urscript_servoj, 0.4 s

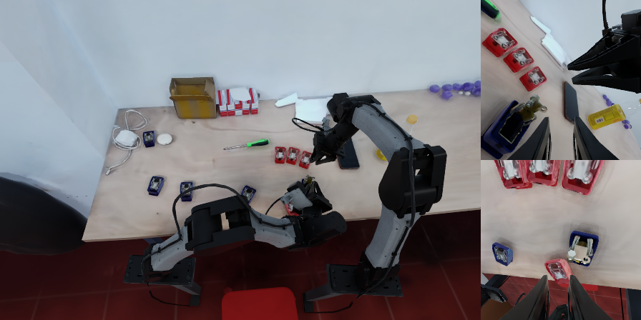R joints 11 114 97 -77 -22 19, 347 -175 133, -12 35 -93, -17 -93 -33, 19. L joints -78 129 78 21 -67 -81, 254 -159 119, 97 -15 -19, 6 -60 80, 22. Camera -111 48 849, 53 3 -85, 5 -100 -1
servoj([0.1997, 1.9810, 1.6984, -1.3362, -0.3819, 0.3394]) # right
rq_move(204) # right
servoj([-1.3693, 2.2461, 1.3664, 0.3742, -1.1646, -1.4178]) # left
rq_move(197) # left

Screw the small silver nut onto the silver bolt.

servoj([0.1853, 2.0292, 1.7469, -1.3644, -0.3839, 0.3221]) # right
rq_move(206) # right
servoj([-1.3730, 2.2462, 1.3717, 0.3782, -1.1687, -1.4092]) # left
